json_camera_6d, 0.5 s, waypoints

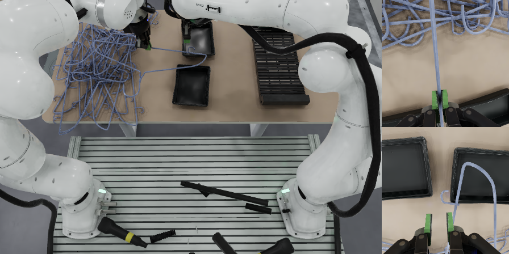R -15 -340 1019, 0 42 91, -1 91 -42, 19. L -168 -316 1052, 10 35 93, 15 -93 33, 4. Camera 945, 0 -42 -91
{"right": {"position": [-0.015, -0.340, 1.019], "rotation": [1.000, 0.007, -0.004, -0.009, 0.908, -0.419], "gripper": 0.019}, "left": {"position": [-0.168, -0.316, 1.052], "rotation": [-0.983, -0.110, 0.148, 0.154, -0.930, 0.333], "gripper": 0.004}}

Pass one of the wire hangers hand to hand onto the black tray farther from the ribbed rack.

{"right": {"position": [-0.015, -0.340, 1.019], "rotation": [1.000, 0.009, -0.003, -0.009, 0.908, -0.419], "gripper": 0.020}, "left": {"position": [-0.152, -0.322, 1.052], "rotation": [-0.995, 0.023, 0.094, 0.009, -0.944, 0.329], "gripper": 0.000}}
